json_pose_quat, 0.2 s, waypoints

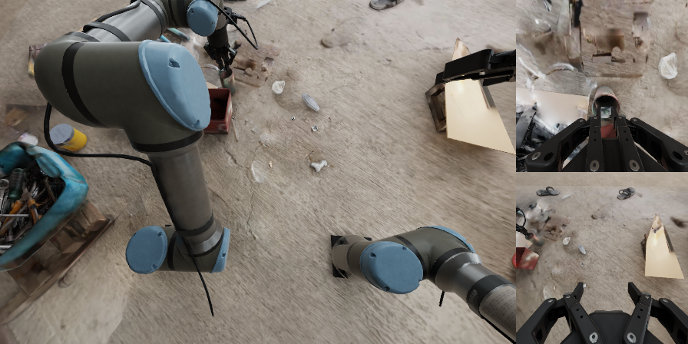R 373 -367 437, 48 1 -88, 1 -100 0, 88. L 716 211 132, -1 0 -100, -30 -95 0, 23. Camera 57 10 749, 31 5 -95, 6 -100 -3
{"right": {"position": [0.373, -0.367, 0.437], "rotation": [0.001, -0.969, -0.007, -0.248], "gripper": 0.088}, "left": {"position": [0.716, 0.211, 0.132], "rotation": [0.000, -0.988, 0.154, 0.006], "gripper": 0.023}}

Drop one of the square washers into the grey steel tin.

{"left": {"position": [0.717, 0.213, 0.131], "rotation": [0.002, -0.987, 0.159, 0.002], "gripper": 0.040}}
